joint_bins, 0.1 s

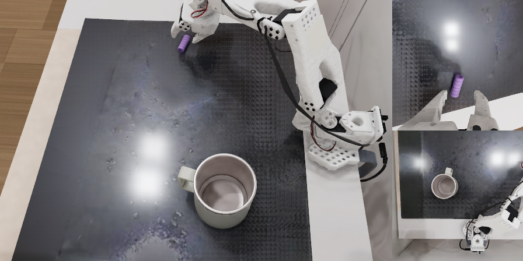R joints 38 36 -27 64 38, 242 -186 47, 26 -18 -95, 96 -3 27, 33. Camera 175 272 558, 6 -45 -89, -100 -8 -3

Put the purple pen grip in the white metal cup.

128 128 127 129 129 73
